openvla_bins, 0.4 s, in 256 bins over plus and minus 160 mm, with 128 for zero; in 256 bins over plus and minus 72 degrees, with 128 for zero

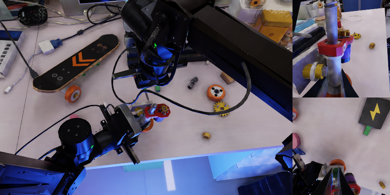R -4 -29 545, -22 39 89, 93 -20 31, 8. L -6 58 580, 81 -38 45, 52 81 -25, 18. Camera 605, 0 -49 -87

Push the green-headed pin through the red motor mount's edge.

128 128 128 128 128 128 0 128 128 128 128 128 128 0
